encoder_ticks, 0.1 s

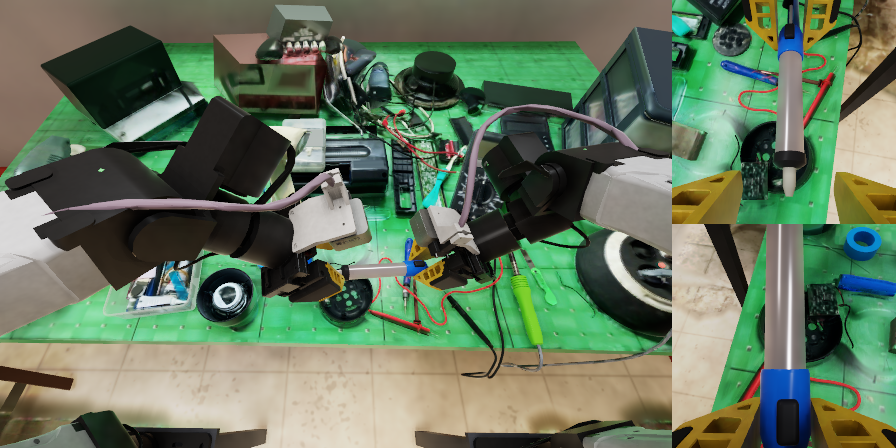R joints 11 91 62 -59 -48 -87, 245 -114 131, -12 74 -66, 99 16 0, 22. L joints -39 80 67 -44 26 33, 225 15 194, 12 -65 -75, -98 -18 0, 45. Camera 53 3 550, 54 2 -84, 1 -100 -1
2174,3082,2752,1378,1504,1058,22,1599,2953,2805,1551,2341,2421,45

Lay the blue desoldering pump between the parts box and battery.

2176,3086,2751,1373,1501,1061,0,1600,2951,2802,1553,2346,2423,44
